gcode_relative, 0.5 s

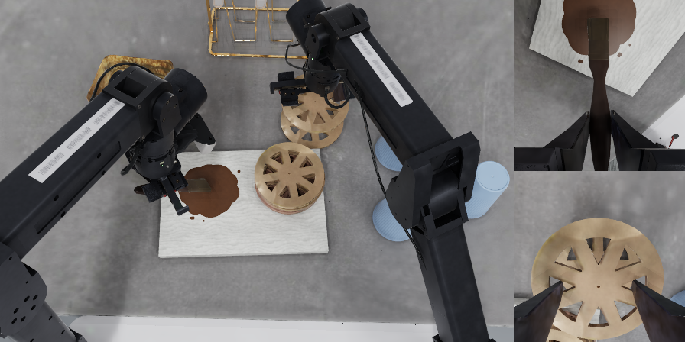R 462 -90 84, 13 1 -99, 14 -99 1, 66. L 267 172 138, -9 13 -99, -86 -51 1, 20. Camera 3 2 856, 38 2 -93, 2 -100 -1

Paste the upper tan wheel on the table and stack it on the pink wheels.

T1 G91 G1 X-25.6 Y16.4 Z22.0 A10.9 B-7.5 C6.5 S52.3
T2 G91 G1 X0.0 Y0.0 Z0.0 A0.0 B0.0 C0.0 S0.0
